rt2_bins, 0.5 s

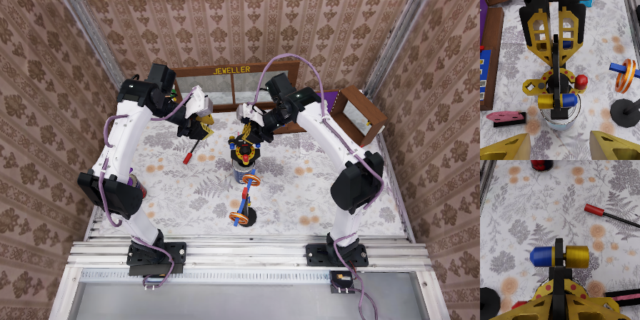R 312 -4 266, -5 76 -65, 100 6 -2, 6. L 303 100 329, 4 -77 -63, -100 -5 1, 35. Camera -172 -22 947, 50 4 -86, 2 -100 -4

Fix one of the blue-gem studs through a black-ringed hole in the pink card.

0 128 128 123 128 128 128 255 128 128 128 128 128 128 162
